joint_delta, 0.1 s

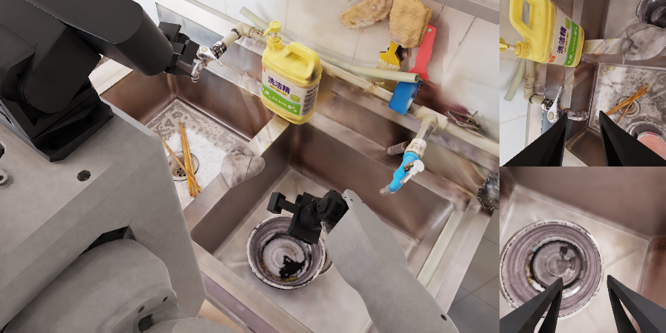R joints -36 -52 70 108 6 -22 50, 434 -93 159, 6 45 -89, 93 30 21, 55. L joints 52 84 -61 -133 21 41 32, 481 242 448, 55 -30 -78, -84 -14 -53, 38. Camera 17 -264 1041, 45 33 -83, 60 -80 0

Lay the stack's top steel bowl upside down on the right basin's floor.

R497504503495504507502499 L500500500500500500500502
